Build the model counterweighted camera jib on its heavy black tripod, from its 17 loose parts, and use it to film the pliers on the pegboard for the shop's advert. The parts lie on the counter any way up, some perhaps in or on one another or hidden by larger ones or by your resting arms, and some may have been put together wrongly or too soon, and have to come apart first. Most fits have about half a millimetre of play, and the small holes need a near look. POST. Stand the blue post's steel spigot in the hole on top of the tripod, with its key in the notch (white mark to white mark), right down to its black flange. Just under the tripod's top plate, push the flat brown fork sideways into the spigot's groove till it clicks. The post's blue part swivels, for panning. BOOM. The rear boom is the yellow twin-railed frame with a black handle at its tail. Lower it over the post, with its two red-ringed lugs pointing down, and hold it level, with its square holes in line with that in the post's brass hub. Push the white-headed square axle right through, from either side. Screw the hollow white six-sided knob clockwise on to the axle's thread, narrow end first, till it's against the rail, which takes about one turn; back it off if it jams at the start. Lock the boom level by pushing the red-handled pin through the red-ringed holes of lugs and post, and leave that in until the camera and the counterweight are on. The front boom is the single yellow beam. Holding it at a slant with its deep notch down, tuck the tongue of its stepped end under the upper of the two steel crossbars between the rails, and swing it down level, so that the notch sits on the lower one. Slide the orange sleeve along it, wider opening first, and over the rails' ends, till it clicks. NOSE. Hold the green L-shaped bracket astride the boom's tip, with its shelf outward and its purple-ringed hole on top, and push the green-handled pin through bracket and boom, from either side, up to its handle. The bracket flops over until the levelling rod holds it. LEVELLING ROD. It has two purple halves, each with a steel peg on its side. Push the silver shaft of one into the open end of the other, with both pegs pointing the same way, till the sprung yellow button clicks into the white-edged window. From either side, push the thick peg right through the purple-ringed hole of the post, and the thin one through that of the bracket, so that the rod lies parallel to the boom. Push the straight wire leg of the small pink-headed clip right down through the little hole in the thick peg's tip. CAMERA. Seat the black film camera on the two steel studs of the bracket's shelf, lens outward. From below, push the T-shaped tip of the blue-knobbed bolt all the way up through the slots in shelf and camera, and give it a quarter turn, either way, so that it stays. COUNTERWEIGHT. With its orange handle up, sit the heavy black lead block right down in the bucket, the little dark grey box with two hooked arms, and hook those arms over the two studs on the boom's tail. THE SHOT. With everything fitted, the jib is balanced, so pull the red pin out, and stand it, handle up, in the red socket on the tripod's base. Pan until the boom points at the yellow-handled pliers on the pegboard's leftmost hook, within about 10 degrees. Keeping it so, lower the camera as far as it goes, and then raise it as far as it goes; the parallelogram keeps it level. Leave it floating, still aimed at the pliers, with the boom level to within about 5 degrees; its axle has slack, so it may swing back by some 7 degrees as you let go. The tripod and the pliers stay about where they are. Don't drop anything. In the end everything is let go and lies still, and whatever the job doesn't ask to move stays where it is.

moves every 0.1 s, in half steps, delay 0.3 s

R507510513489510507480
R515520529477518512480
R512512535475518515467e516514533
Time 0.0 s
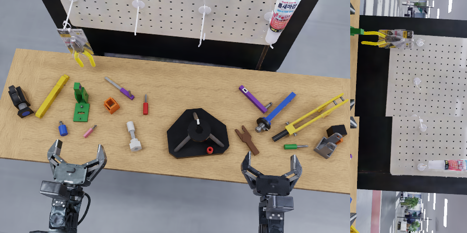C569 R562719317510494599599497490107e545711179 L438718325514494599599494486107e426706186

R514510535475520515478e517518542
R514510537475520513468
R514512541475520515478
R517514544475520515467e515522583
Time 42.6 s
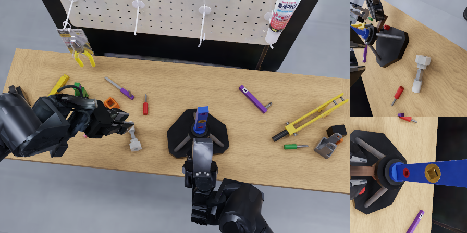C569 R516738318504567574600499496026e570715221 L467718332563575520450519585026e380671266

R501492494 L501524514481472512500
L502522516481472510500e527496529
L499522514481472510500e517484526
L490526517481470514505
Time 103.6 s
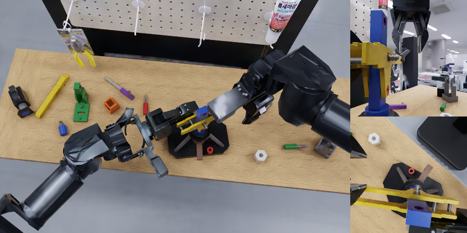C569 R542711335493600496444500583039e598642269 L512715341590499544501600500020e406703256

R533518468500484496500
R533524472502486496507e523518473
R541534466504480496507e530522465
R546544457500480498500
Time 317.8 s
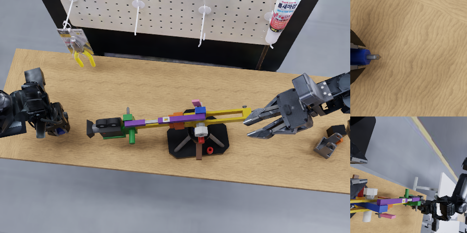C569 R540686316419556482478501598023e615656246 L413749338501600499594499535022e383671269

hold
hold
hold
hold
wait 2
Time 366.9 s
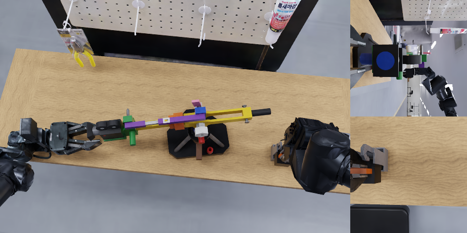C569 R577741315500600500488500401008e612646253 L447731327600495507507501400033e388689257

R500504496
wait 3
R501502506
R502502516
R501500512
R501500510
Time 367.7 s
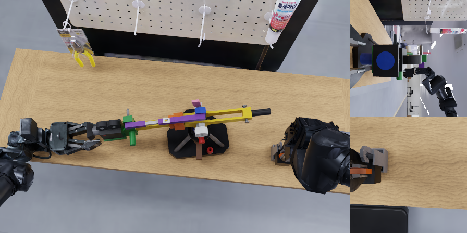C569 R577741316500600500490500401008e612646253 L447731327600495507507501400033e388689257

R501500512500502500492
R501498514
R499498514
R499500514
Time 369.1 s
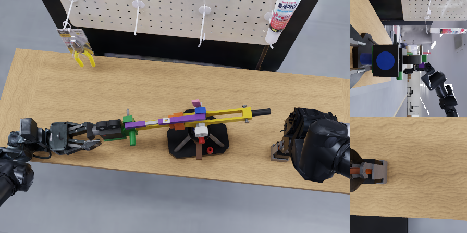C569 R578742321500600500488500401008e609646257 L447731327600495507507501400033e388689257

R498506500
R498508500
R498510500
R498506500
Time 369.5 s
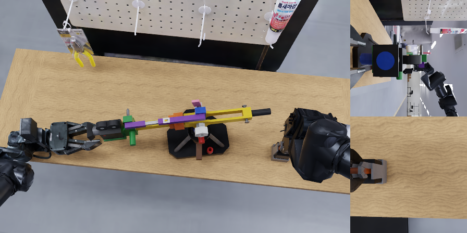C569 R578743321500600500486500401008e609647257 L447731327600495507507501400033e388689257

hold
hold
hold
R500500500
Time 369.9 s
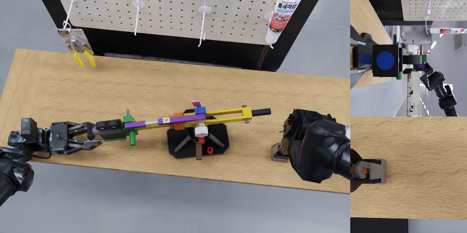C569 R578744321500600500486500401008e609647257 L447731327600495507507501400033e388689257

hold
R502506500
R502512500
R502512500
R500512500
R500512500
R500510500
R500504500
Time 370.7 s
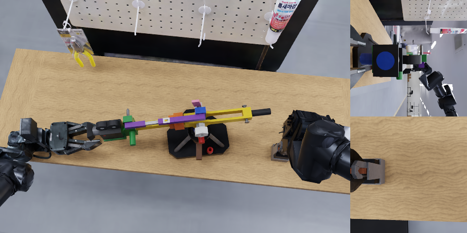C569 R578746321500600500487500401008e609648257 L447731327600495507507501400033e388689257

hold
hold
hold
R500500500500500502514
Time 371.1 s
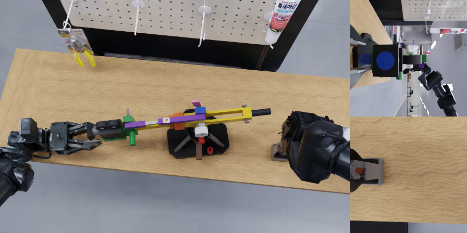C569 R578747321500600500487500401008e608649258 L447731327600495507507501400033e388689257

R500500500500500502511
R504502498500500500508
R504502496
R502502496
R502502496
R504502498
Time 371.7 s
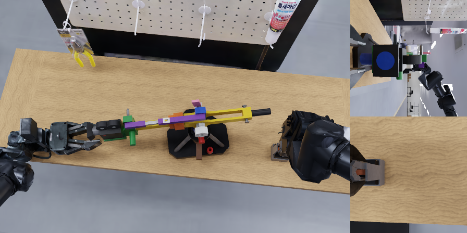C569 R578747322499600501487501401017e609649257 L447731327600495507507501400033e388689257

R504502498
R504490498
R502476496
R502460498
R504452498
R502454500499500512508
R500460500496500523508
R502488502497500530520
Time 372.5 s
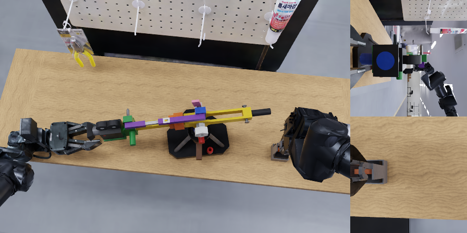C569 R578741322499600500487500401017e610647256 L447731327600495507507501400033e388689257

R500512504498500534517
R510532497496502535524
R510534499498500536516
R520536496500502536515
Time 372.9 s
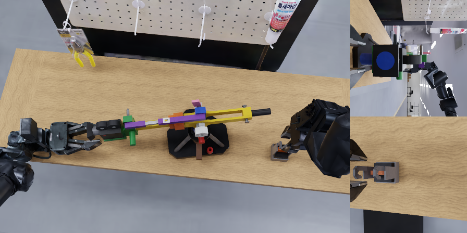C569 R576734322484599499489497401030e613645252 L447731327600495507507501400033e388689257

R525536493502504534508
R531534491505506530505
R531530491507506525500
R529526489504506520500
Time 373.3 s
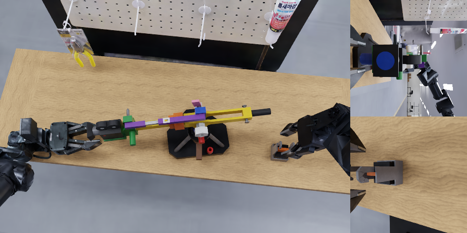C569 R577741323454589499491494401057e614652248 L447731327600495507507501400033e388689257

R525522489504504516500
R519516492503502512500
R515516492503502510500
R512514495503504510500
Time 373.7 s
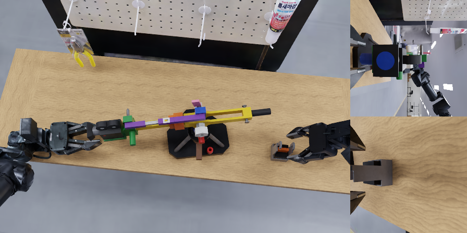C569 R582745322439579505489497401060e615658246 L447731327600495507507501400033e388689257

R513514493501504510500
R513512493501502510500
R511512493
R507510493
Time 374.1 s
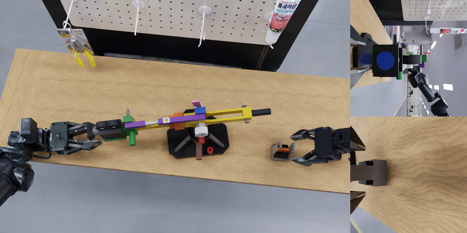C569 R584747321432573509487500401060e614662245 L447731327600495507507501400033e388689257

R502504498
R500502498
R500502496
R500502496
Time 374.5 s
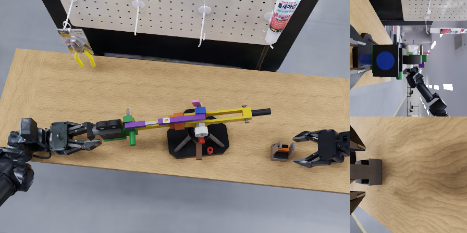C569 R586748321430571510486500401060e613664245 L447731327600495507507501400033e388689257

R500502496
R502502496
R502502496
R502502496
R502502496
R502502498
R502502498
R502502498
R486518499500498500500
R468536503500496500500
R464538500
R476532497
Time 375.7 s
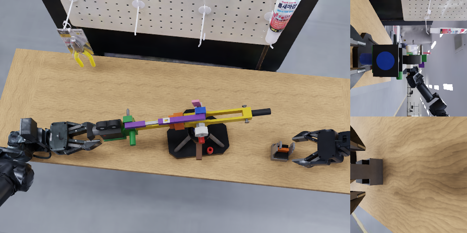C569 R585748321430571510486500401060e612665246 L447731327600495507507501400033e388689257

R485526496
R487524493
R493516495498500498460
R499510494498500498460
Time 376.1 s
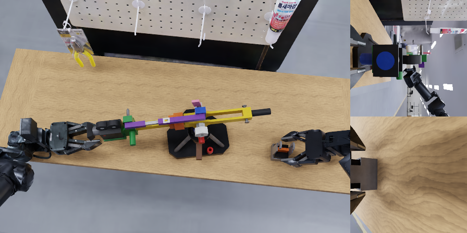C569 R579754322430570509488501401060e610668249 L447731327600495507507501400033e388689257

R501506494500500500460
R501506494500500500460
R502506496498500498460
R502506496498500498460
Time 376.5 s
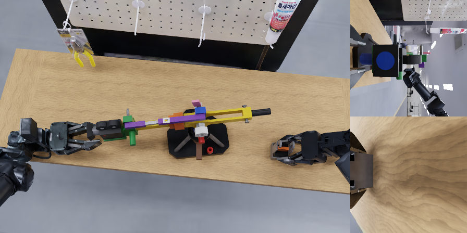C569 R577756322430571509488501401046e609669249 L447731327600495507507501400033e388689257

R501496494
R501486494
R502474496
R498466502
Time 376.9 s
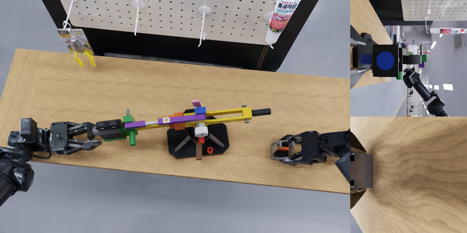C569 R577756322430571509488501401046e609668249 L447731327600495507507501400033e388689257

R498456500
R498446500
R498464500
R496486500
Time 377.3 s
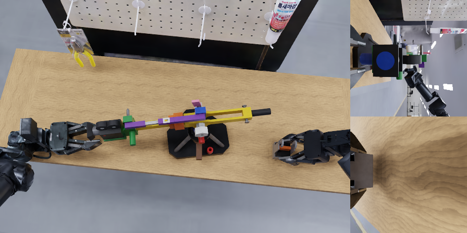C569 R578751322430571509488500401046e612665247 L447731327600495507507501400033e388689257

hold
hold
hold
R499490508502516500490
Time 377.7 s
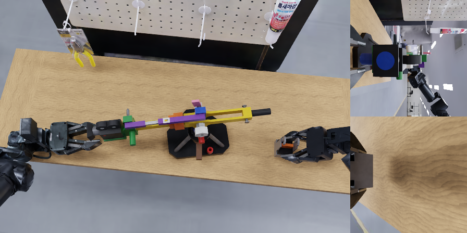C569 R577745322430571508488500401046e614661245 L447731327600495507507501400033e388689257

R498482516502532500490
R491476513502536500490
R487476513502536500490
R486474516502534502490
R488472517502534502490
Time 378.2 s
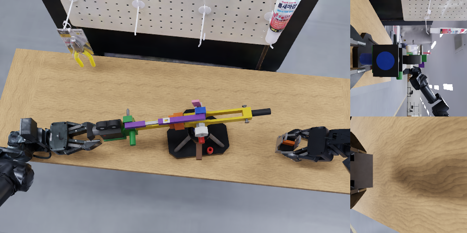C569 R578744324433572518475501403046e616659241 L447731327600495507507501400033e388689257

R490472517502536500490
R490474517504536500490
R488472515504534500490
R490474515502534500490
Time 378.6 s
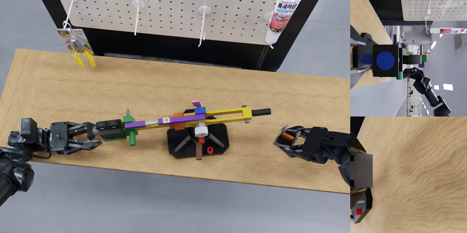C569 R577740327443572539446502416046e620655234 L447731327600495507507501400033e388689257

R490472517504534500490
R490474517504536500490
R490474517502536500490
R490474517502534500490
